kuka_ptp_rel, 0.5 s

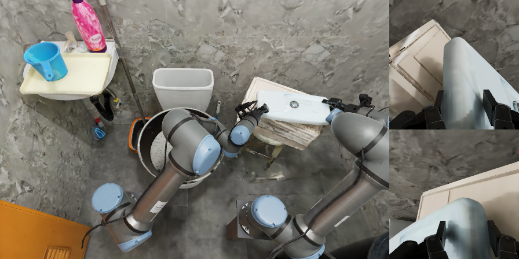R joints -130 -129 -93 -25 147 -2, 595 -695 737, 70 51 -50, -10 -63 -77, 51. L joints -135 -140 -92 31 105 -61, 544 -342 738, 82 -46 -34, -4 -64 77, 48. Camera -179 -32 1666, 51 3 -86, 7 -100 1

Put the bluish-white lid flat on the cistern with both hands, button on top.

R: PTP_REL {A1 2.10, A2 2.16, A3 -1.35, A4 0.76, A5 -0.81, A6 2.23}
R: GRIP(11.7)
L: PTP_REL {A1 1.90, A2 2.80, A3 -3.10, A4 0.55, A5 -1.41, A6 0.52}
L: GRIP(9.0)
